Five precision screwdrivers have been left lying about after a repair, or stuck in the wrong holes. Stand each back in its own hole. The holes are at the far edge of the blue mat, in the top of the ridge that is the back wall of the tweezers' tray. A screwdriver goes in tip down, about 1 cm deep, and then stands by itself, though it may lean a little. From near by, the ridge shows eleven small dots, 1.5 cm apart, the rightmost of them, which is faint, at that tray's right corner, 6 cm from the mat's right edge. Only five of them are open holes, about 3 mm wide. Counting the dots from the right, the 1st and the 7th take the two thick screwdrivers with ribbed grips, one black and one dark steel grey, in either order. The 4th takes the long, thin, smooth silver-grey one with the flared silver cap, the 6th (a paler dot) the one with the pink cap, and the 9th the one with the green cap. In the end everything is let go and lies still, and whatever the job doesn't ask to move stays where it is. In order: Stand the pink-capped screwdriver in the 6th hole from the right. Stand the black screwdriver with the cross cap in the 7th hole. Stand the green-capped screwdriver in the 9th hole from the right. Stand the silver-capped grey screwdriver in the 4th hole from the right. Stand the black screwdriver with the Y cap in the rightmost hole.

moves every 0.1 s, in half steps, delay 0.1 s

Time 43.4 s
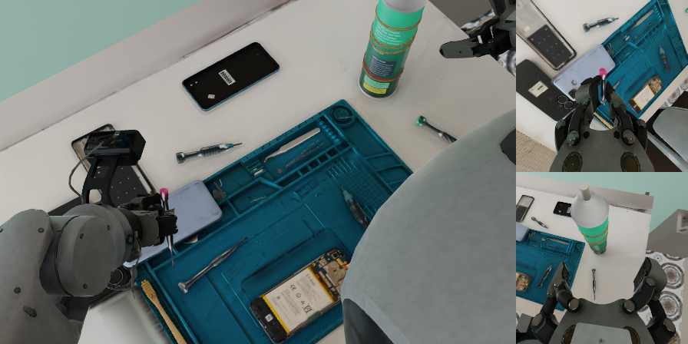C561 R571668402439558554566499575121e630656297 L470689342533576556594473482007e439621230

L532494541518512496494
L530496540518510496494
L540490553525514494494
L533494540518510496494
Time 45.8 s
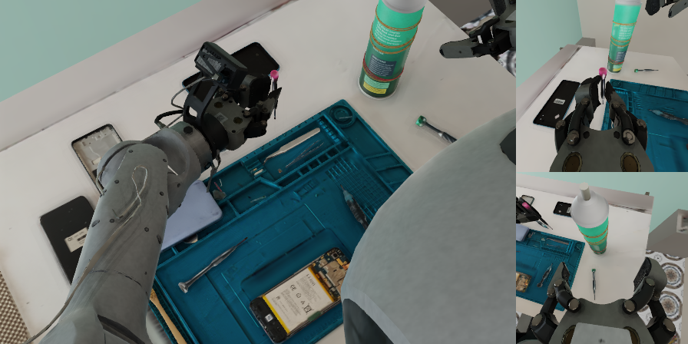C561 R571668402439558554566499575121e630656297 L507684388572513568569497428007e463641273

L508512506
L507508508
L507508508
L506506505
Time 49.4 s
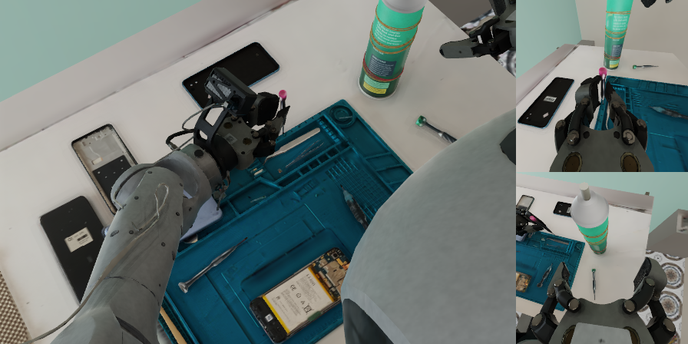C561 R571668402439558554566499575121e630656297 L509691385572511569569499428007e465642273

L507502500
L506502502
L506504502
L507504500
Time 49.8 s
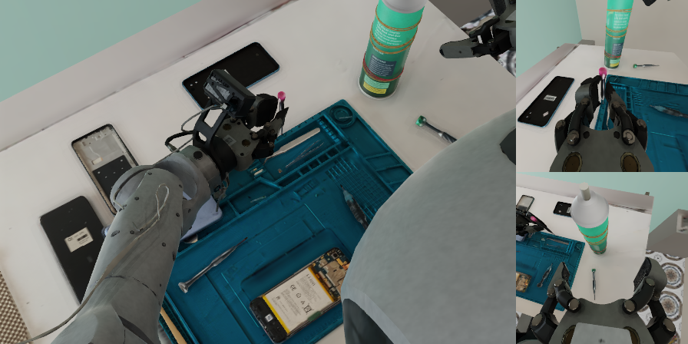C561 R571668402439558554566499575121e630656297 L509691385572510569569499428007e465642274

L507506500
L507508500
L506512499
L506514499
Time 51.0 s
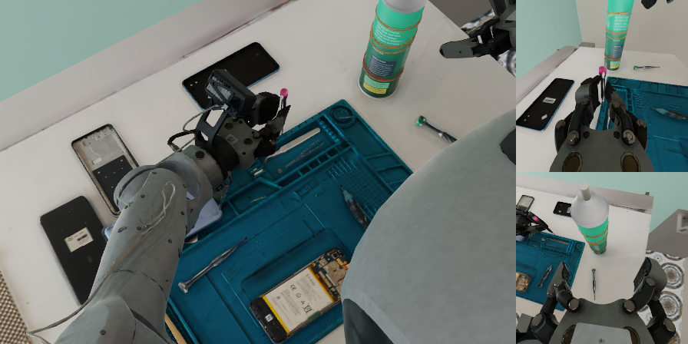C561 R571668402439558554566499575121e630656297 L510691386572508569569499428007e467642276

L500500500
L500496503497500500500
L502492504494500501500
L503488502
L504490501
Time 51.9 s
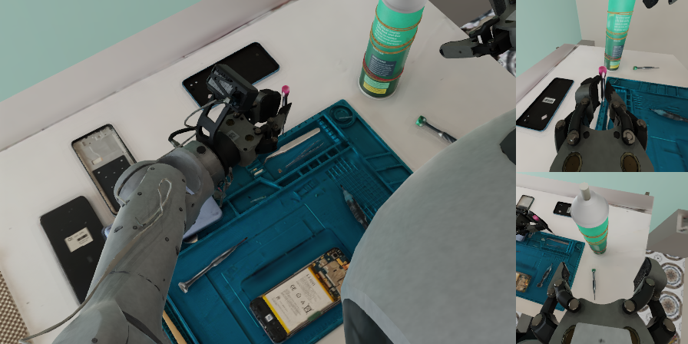C561 R571668402439558554566499575121e630656297 L510690386572510569570498428007e466642275

L504498501
L504498501
L504498501
hold
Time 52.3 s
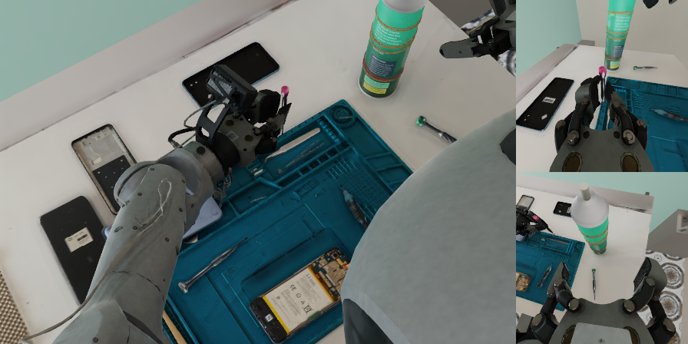C561 R571668402439558554566499575121e630656297 L510690386572510569569498428007e466642275

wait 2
L501500498502500497500
L500500497506500495500
L498506496506500495500
L496506495508500493500
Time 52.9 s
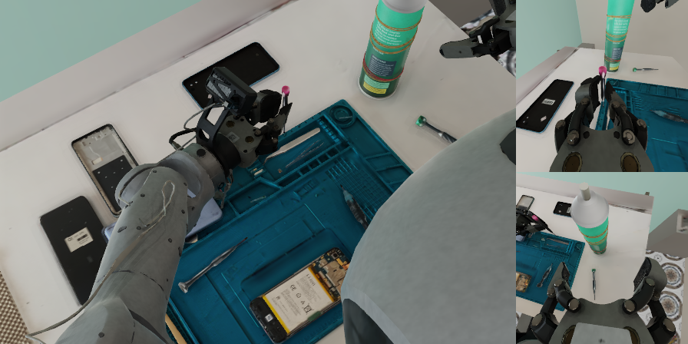C561 R571668402439558554566499575121e630656297 L511690386572505569569498428007e467642276

L497506498
L498506499
L500502500
hold
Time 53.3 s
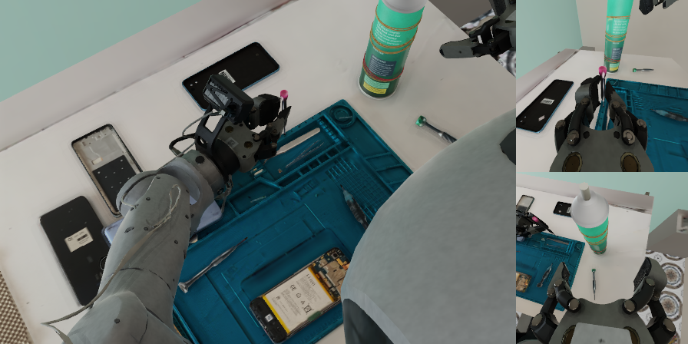C561 R571668402439558554566499575121e630656297 L510691385572503569569498428007e469642278

hold
hold
hold
L497500500
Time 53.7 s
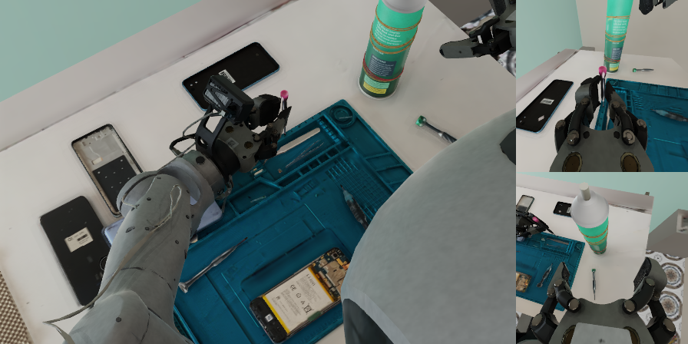C561 R571668402439558554566499575121e630656297 L510691385572503569569498428007e470642278

hold
L497502500
L500506500
L500508500
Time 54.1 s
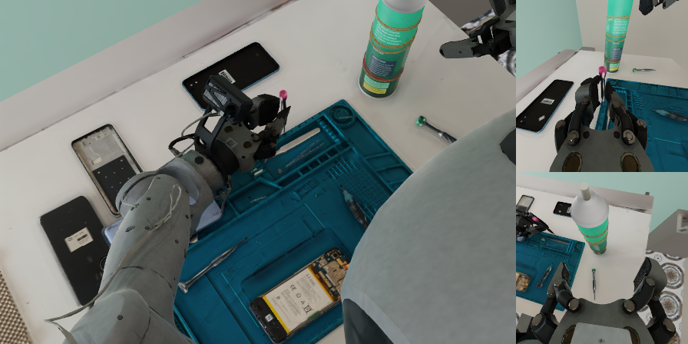C561 R571668402439558554566499575121e630656297 L510691385572502569569498428007e470642279

L500510500
L500508500
L500508500
L500508500
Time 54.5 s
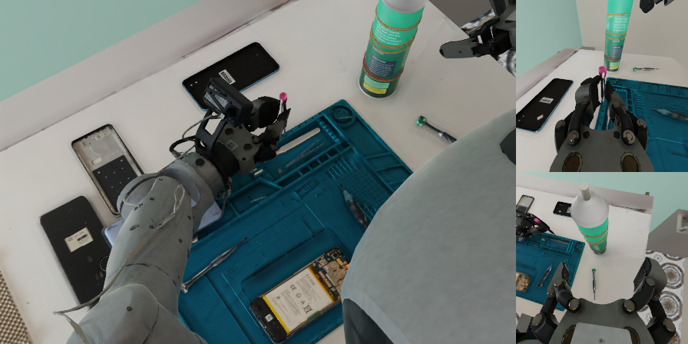C561 R571668402439558554566499575121e630656297 L510693385572502569569498428007e472642280

L500510500
L498508499
L498504499
L498504499
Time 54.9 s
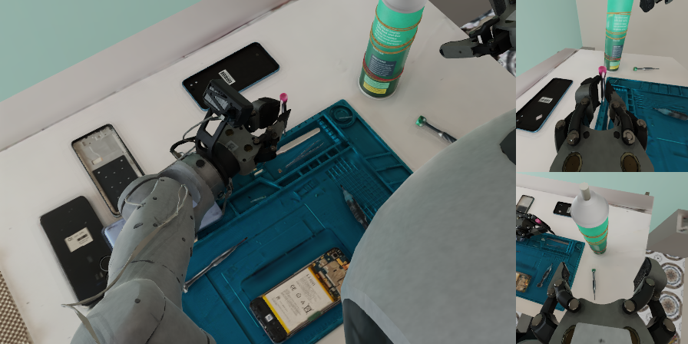C561 R571668402439558554566499575121e630656297 L510693385572502569569498428007e473642281

L498504499
L498504499
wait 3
L498502499499500502514
L498502499499500502508
L497496498
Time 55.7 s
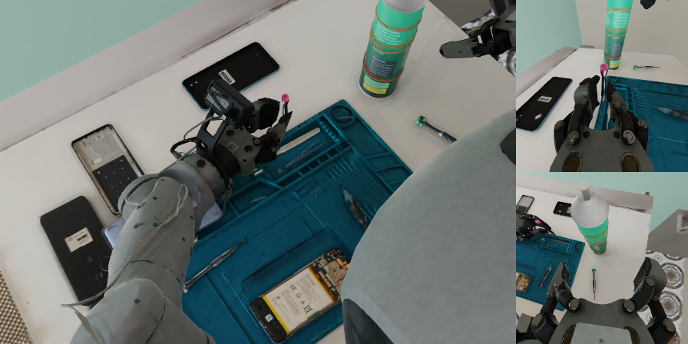C561 R571668402439558554566499575121e630656297 L510694385572504569569499428017e472642281

L497496498
L490496493
L484496485
L474494478495496494500
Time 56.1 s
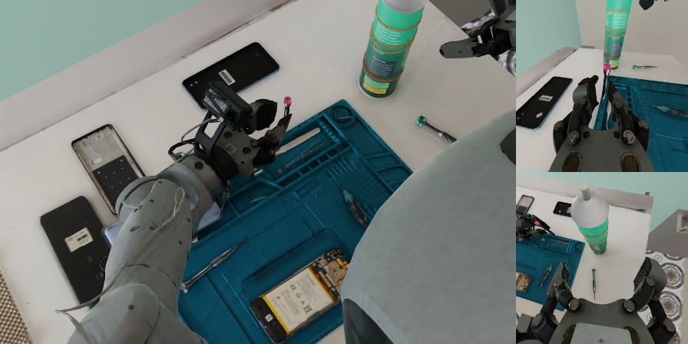C561 R571668402439558554566499575121e630656297 L509694384572503569569499428015e470643278

L469492472491492486500
L474492475486488479500
L482496481479486474500
L486492485479486472505
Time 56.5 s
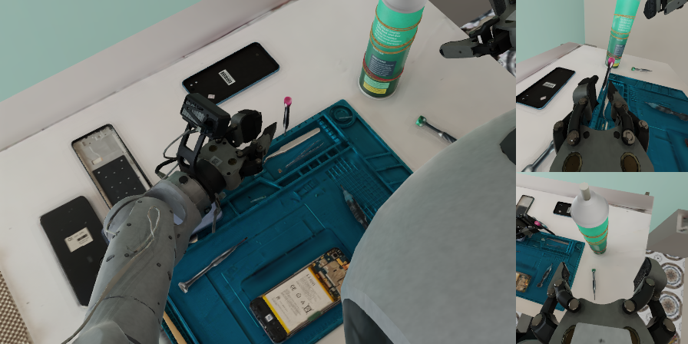C561 R571668402439558554566499575121e630656297 L503693379567502574573481435015e466645268

L485492484479484474505
L485494484477484478506
L485494484477484478500
L484492485476482479505
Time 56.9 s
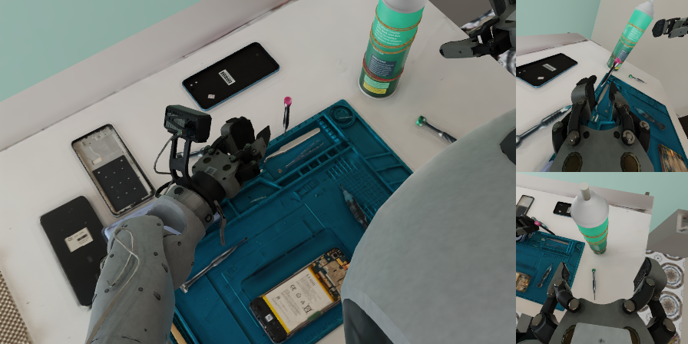C561 R571668402439558554566499575121e630656297 L499693377557504582575457450022e463647258

L485492484474482481500e481496448
L485490484473484482505
L486494485472484484500
L486492489474482485505
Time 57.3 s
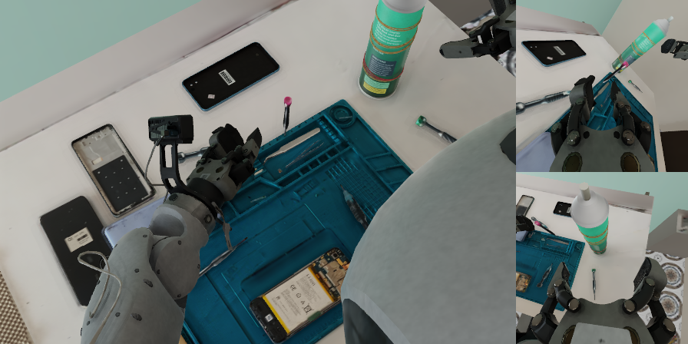C561 R571668402439558554566499575121e630656297 L495693375546516587574439472028e460646249

L484492491472484487500
L484492495471484488505
L481490498471482488500
L484490501471482488500
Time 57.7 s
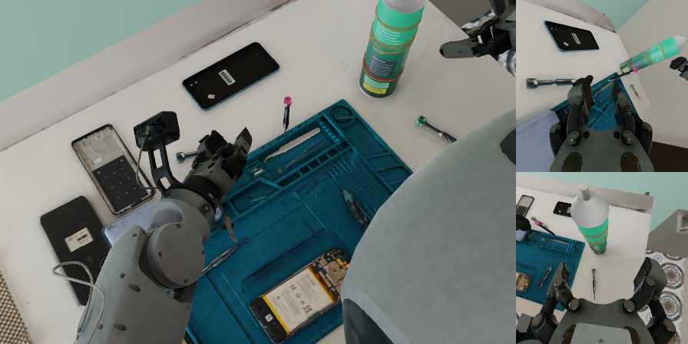C561 R571668402439558554566499575121e630656297 L490694374535533588571429498033e459645244

L485490504471484488500
L485488506473484490500
L483488510473482492500e508506509
L488488509473482490500e514510515
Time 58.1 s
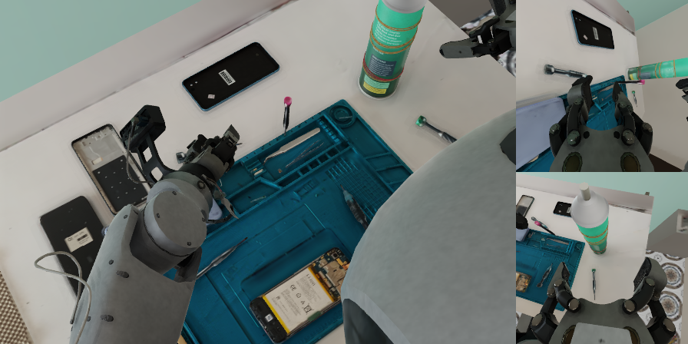C561 R571668402439558554566499575121e630656297 L484696375525551582565428525034e458645245

L493486510474480488500
L490488510476480489500
L490484513476480489500
L487488510476478489500
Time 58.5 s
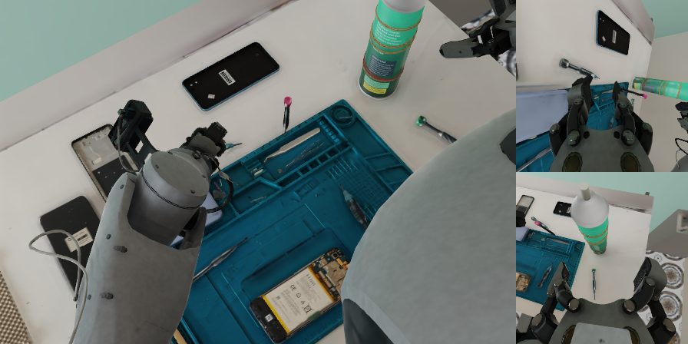C561 R571668402439558554566499575121e630656297 L480697375515567572553433551034e461647250

L489486512478478489500
L488492509477478488500
L487492510477478488500
L487494510478476489500
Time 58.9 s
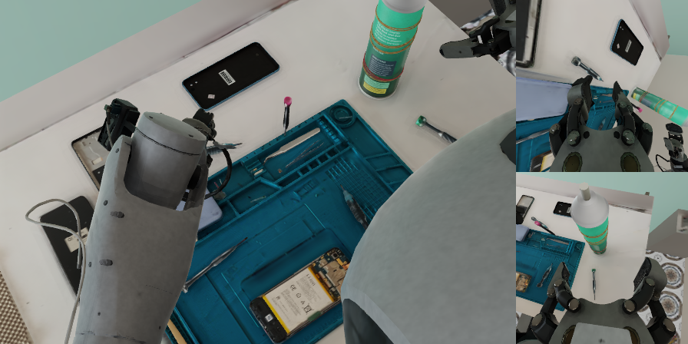C561 R571668402439558554566499575121e630656297 L475697375508579560538441572034e461645258

L489496512478474489500
L485502506476474492500e412400567
L470512497470468493500e431402569
L464518495467464490500e457418568
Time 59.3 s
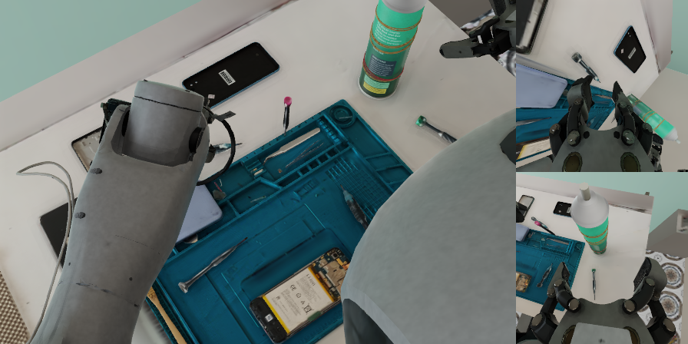C561 R571668402439558554566499575121e630656297 L476698377507585552521448583034e455636268

L464520495467462490500e479436564
L473518500470464490500e498456559
L491512506478470489500
L498514506481472488500
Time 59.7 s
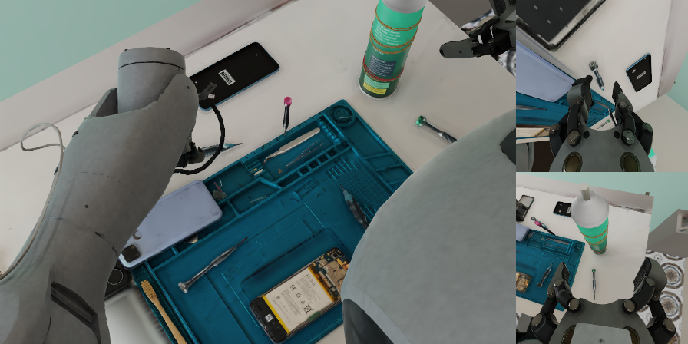C561 R571668402439558554566499575121e630656297 L469703376502594534494467594034e452627278

L504514505481474486500e520484540
L505506506490486490500e506478529
L500504507498494496500
L503508502497496498500
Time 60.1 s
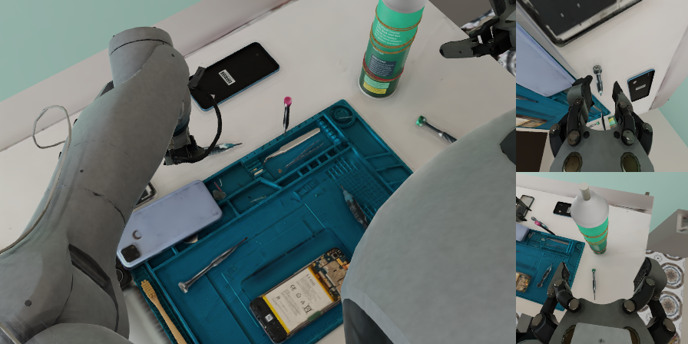C561 R571668402439558554566499575121e630656297 L468706376504597525480476595034e455625284

L508510503498496496500
L509508504498496496500e498478516
L505510504498496496500e494472518
L500506503
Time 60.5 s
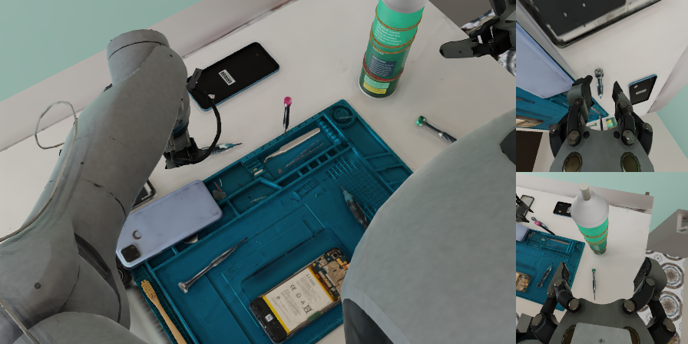C561 R571668402439558554566499575121e630656297 L468709376505597523475479595034e455623286

L505502504
L510498503
L509496504
L509496504
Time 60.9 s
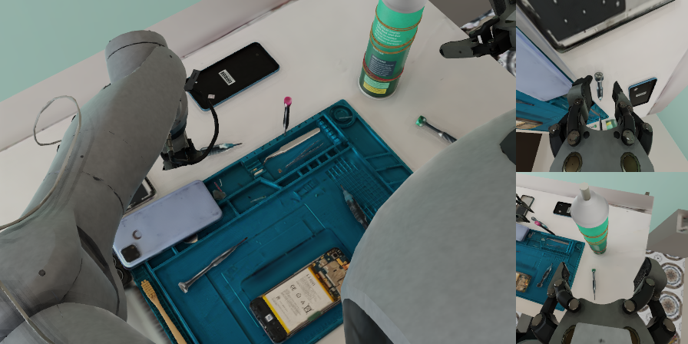C561 R571668402439558554566499575121e630656297 L467709376505597523475479595034e455622287

L510496503
L510496503
L508498503
L504498501
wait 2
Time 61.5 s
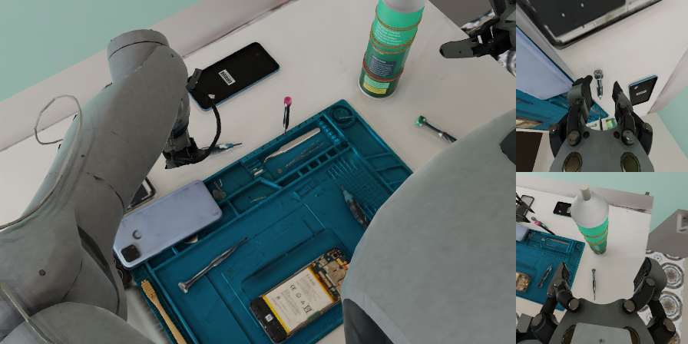C561 R571668402439558554566499575121e630656297 L469709376506597523476479595034e455622287

hold
hold
L498506499
L498512499
L498516499498498499500
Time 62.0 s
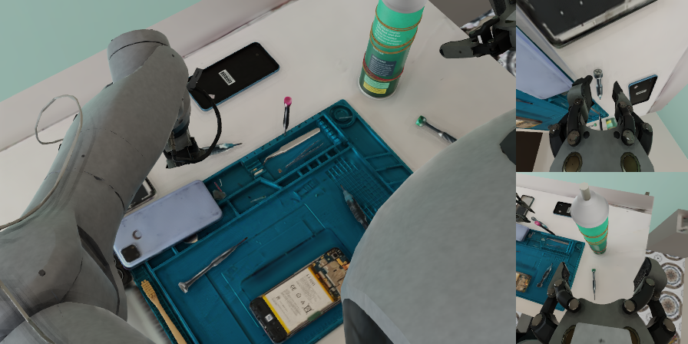C561 R571668402439558554566499575121e630656297 L468709376505597524475478594034e455621288

L501516498e500484513
L504512498e498478513
L497510498
L500512500
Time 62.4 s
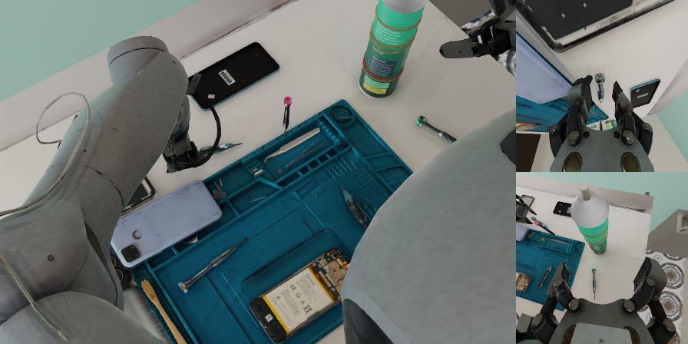C561 R571668402439558554566499575121e630656297 L468712376506597523474479594034e455620289

L500510500
L501510498
L503510500e502486511
L503510500e500482513
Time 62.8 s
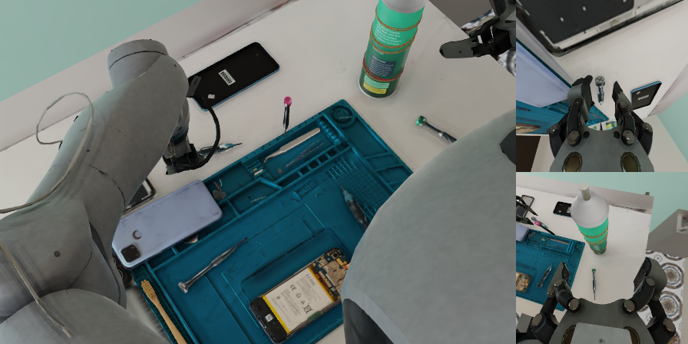C561 R571668402439558554566499575121e630656297 L469714376507597523474479594034e456619290

L497504500
L500504500
L503504500
L503506500
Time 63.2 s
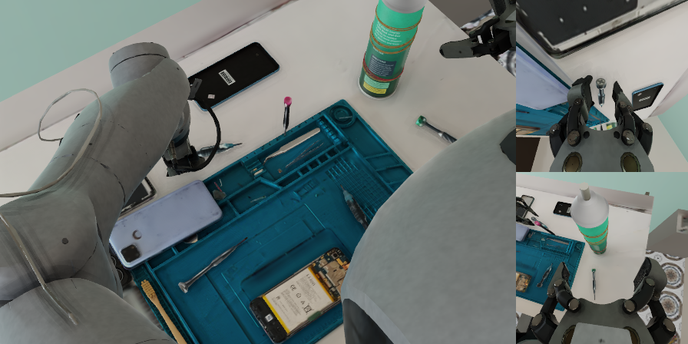C561 R571668402439558554566499575121e630656297 L468715376506597523475479594034e456617291

L503506500
L503506500e502486511
L500500500
L500500500500500500500
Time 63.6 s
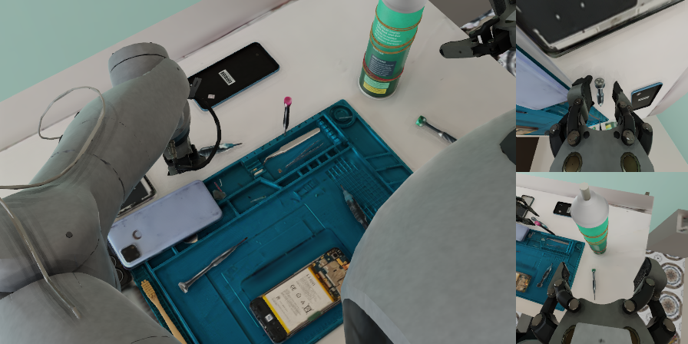C561 R571668402439558554566499575121e630656297 L468715376506597524474479594034e456616292

hold
hold
hold
hold
L501502498500500500487
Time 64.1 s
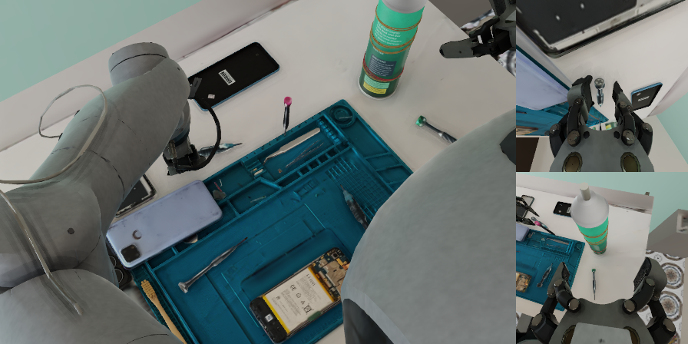C561 R571668402439558554566499575121e630656297 L468715376506597524474478594034e456616292

L501504498500500500487
L500504500500500500471
L499502502500500500477
L499502502500500500485
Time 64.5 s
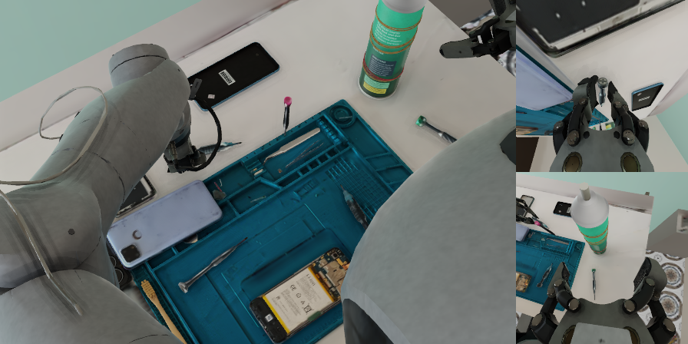C561 R571668402439558554566499575121e630656297 L468715376507597524473478594016e456616292

L500502500500500500485
L501502498499500502485e501486508
Le500482510
L501480498504508505490
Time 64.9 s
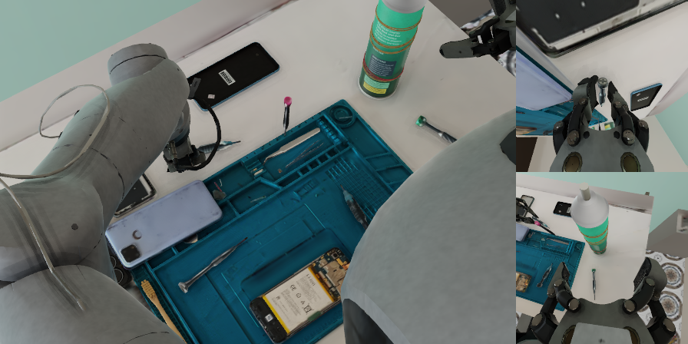C561 R571668402439558554566499575121e630656297 L468715377506597524473478594016e455614292

L503456500508512506490
L498454503516516509490
L495466504522522514490
L502474497524526515490
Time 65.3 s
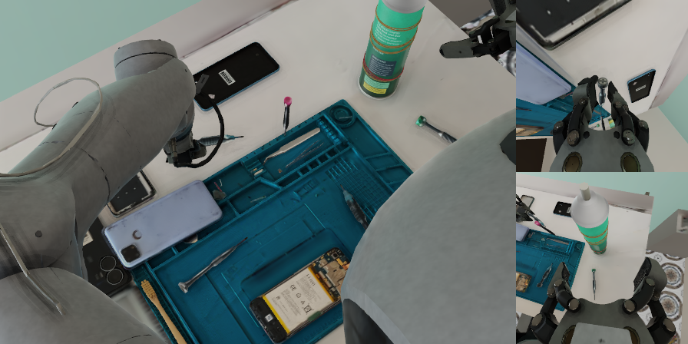C561 R571668402439558554566499575121e630656297 L469707378503594534487466593016e450609289

L504476495524526515490
L504476495522526514490
L505478494521526516490
L504478495521526516490
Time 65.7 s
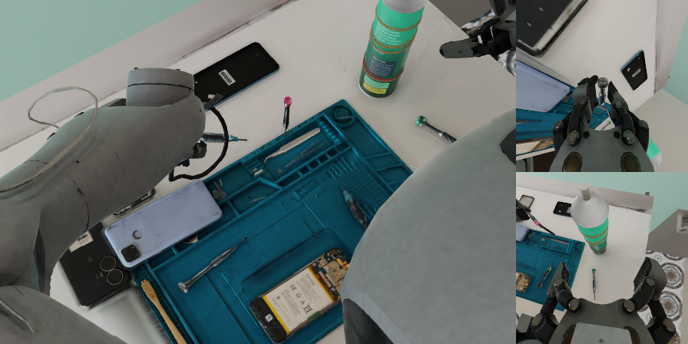C561 R571668402439558554566499575121e630656297 L471701379501586551510450586016e445606284

L508480493519526514490
L506480495522526514490
L509480494522526514490e484494475
L509484492519524514490e485496476
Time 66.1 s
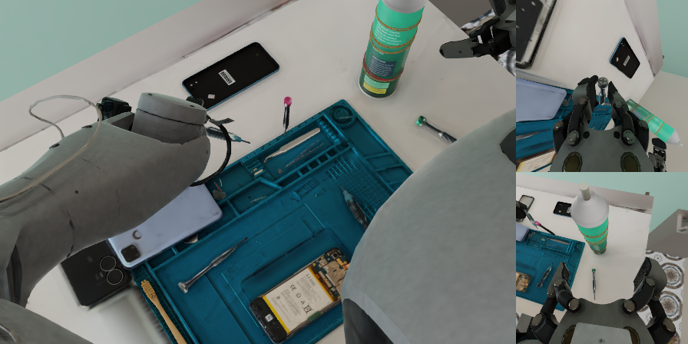C561 R571668402439558554566499575121e630656297 L473696380503576565534438571016e441603280

L512484494520524513490
L513486492519526514490
L510486493521526516490
L514486495522526514490
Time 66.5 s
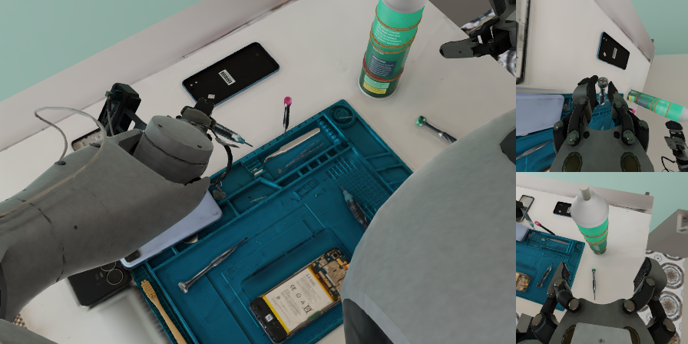C561 R571668402439558554566499575121e630656297 L477691381509564576553432551016e439602278

L513490492519524514490
L512490494521524516490
L514490495521524516490
L512492494519524514490e496504492
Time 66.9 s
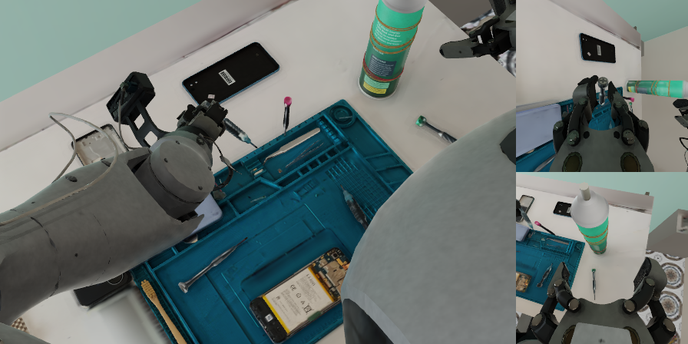C561 R571668402439558554566499575121e630656297 L482687381518552584568432527016e439602277

L514492495521526516490e498506493
L511494496519524514490
L511494496519524514490
L514494498521524516490
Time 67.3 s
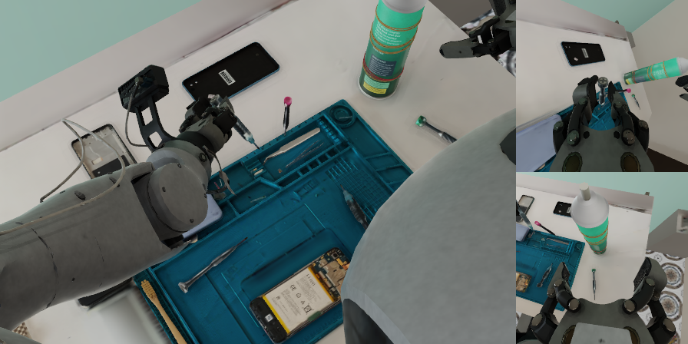C561 R571668402439558554566499575121e630656297 L486683381529539587579438502016e439603277

L517494500521526516490
L520494500521526516490
L517494500521526516490
L517496500519526514490e507512508
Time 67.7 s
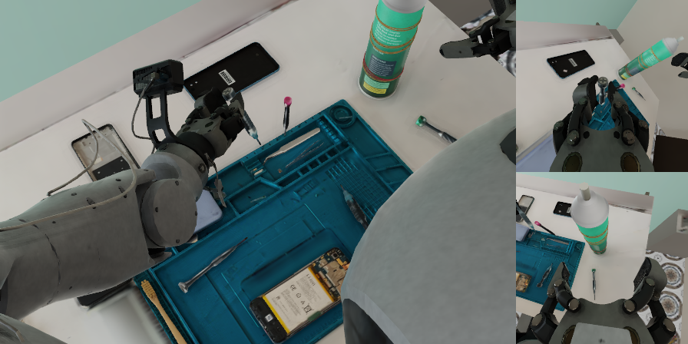C561 R571668402439558554566499575121e630656297 L492679382543528586583450475016e440604279

L516498502521524516490e508514509
L518496503521524516490
L519496504521526516490
L518496506521526516490
